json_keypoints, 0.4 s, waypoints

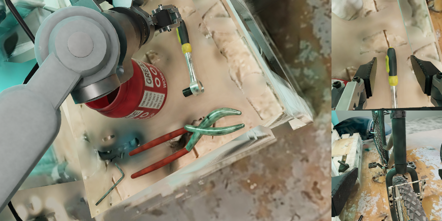R 423 -333 230, 92 26 -28, 26 -97 -3, 100. L 654 314 79, 33 10 -94, 26 -96 -1, 44. Camera 457 -8 689, 5 47 -88, 1 -88 -47
{"right": {"points": [312.2, -363.9, 264.2, 407.5, -275.1, 231.7, 438.7, -391.3, 228.5]}, "left": {"points": [613.7, 302.3, 191.7, 662.1, 283.6, 78.8, 645.2, 345.3, 79.5]}}

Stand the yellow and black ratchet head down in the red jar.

{"left": {"points": [632.6, 309.0, 168.2, 672.8, 287.4, 52.8, 655.4, 348.4, 52.8]}}
